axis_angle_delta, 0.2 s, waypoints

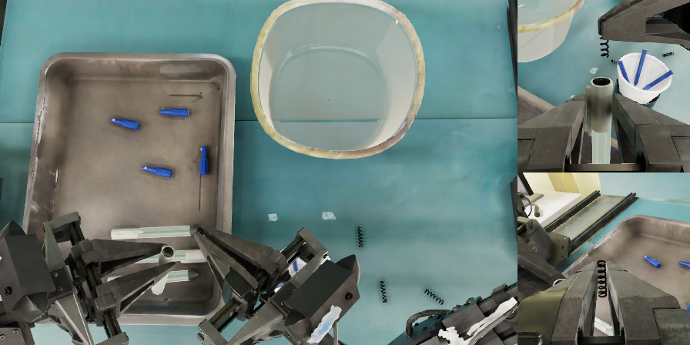R -69 52 221, 68 72 -12, 67 -69 -28, 5. L -88 103 191, 39 -85 -34, -88 -46 14, 17. Camera -157 -4 812, 26 0 -97, 1 -100 0

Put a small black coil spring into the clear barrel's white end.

right position: -0.1 1.5 1.2; rotation: 0.97 -0.24 -0.07 5.7; gripper: 0.0
left position: 0.4 0.1 -0.8; rotation: 0.34 -0.94 0.04 2.3; gripper: 0.0
